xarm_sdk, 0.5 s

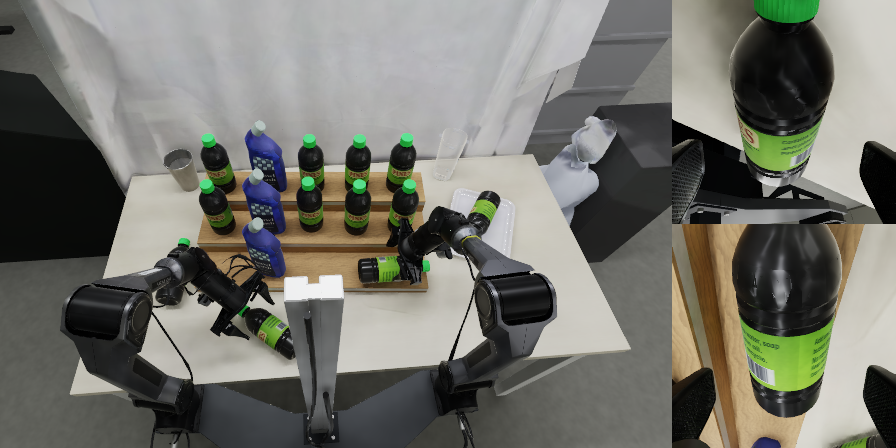R 289 -204 125, 13 35 -93, -99 -3 -14, 86. L 175 145 94, -23 -47 -85, 79 -60 12, 90. Camera -159 -22 976, 56 -4 -83, -6 -100 0
right.set_servo_cartesian([289.2, -203.8, 124.8, -171.1, 20.1, -85.2])
right.set_gripper_position(738)
left.set_servo_cartesian([175.0, 145.2, 93.8, 172.3, 30.9, 49.0])
left.set_gripper_position(767)

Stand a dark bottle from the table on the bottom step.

right.set_servo_cartesian([288.1, -203.8, 123.9, -171.2, 20.0, -85.2])
right.set_gripper_position(746)
left.set_servo_cartesian([174.0, 129.7, 44.0, 170.4, 30.4, 48.4])
left.set_gripper_position(764)
